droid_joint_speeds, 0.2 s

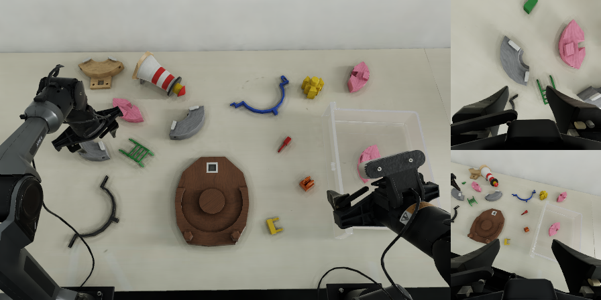R joints 17 43 -53 0 66 0, 187 -243 283, 60 17 -79, 27 -96 1, 98. L joints -1 111 -80 3 61 -38, 383 302 88, 4 5 -100, 57 -82 -2, 70. Camera 9 -10 834, 42 -1 -91, -1 -100 0

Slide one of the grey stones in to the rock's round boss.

[0.00, 0.00, 0.00, 0.00, 0.00, 0.00, 0.00, 0.12, 0.01, 0.01, 0.00, -0.02, -0.30, 0.30]
